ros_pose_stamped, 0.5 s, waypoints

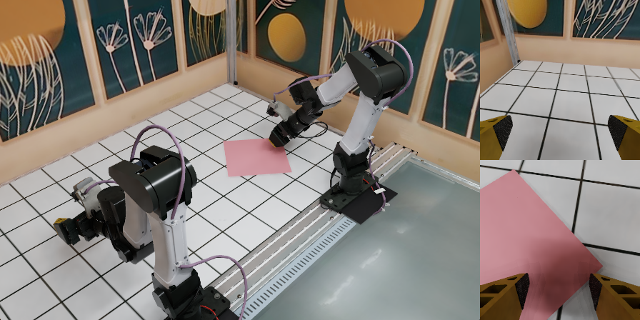R 298 -337 37, 62 11 -77, 18 -98 0, 57. L 360 325 114, 98 13 -17, 13 -99 2, 93. Camera -486 635 853, 57 -58 -59, -72 -70 -1
right_pose: {position: {x: 0.2979, y: -0.3373, z: 0.0375}, orientation: {x: -0.938, y: -0.086, z: -0.336, w: 0.029}}
right_gripper: {position: 0.0569}
left_pose: {position: {x: 0.3604, y: 0.3248, z: 0.1142}, orientation: {x: -0.763, y: -0.059, z: -0.642, w: 0.034}}
left_gripper: {position: 0.0930}

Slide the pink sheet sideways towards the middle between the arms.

right_pose: {position: {x: 0.2999, y: -0.3349, z: 0.0406}, orientation: {x: -0.938, y: -0.100, z: -0.329, w: 0.038}}
right_gripper: {position: 0.0557}
